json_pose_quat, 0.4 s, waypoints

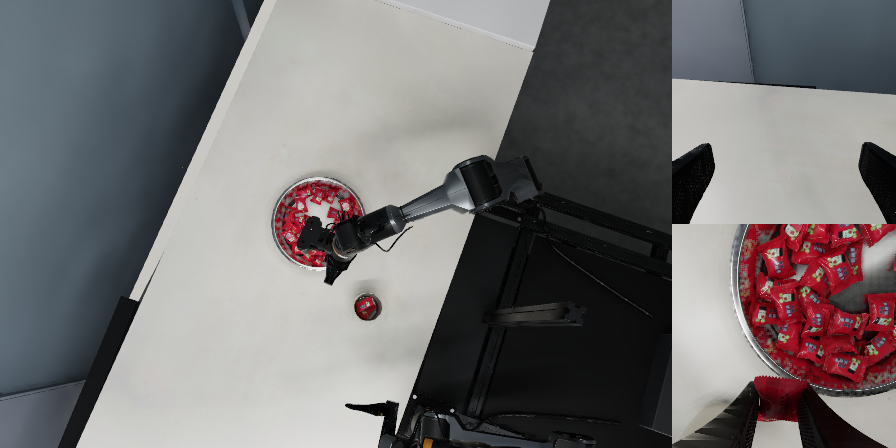R 330 3 114, 8 7 -99, -4 -100 -7, 26. L 190 335 339, 92 12 -37, 13 -99 -1, 100. Camera 282 164 1463, 6 -16 -98, -93 -35 0
{"right": {"position": [0.330, 0.003, 0.114], "rotation": [0.037, -0.998, 0.023, -0.037], "gripper": 0.026}, "left": {"position": [0.190, 0.335, 0.339], "rotation": [0.038, -0.826, -0.052, -0.559], "gripper": 0.100}}

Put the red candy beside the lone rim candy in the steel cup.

{"right": {"position": [0.251, 0.069, 0.134], "rotation": [0.038, -0.965, -0.255, -0.049], "gripper": 0.000}, "left": {"position": [0.190, 0.335, 0.338], "rotation": [0.040, -0.826, -0.050, -0.560]}}
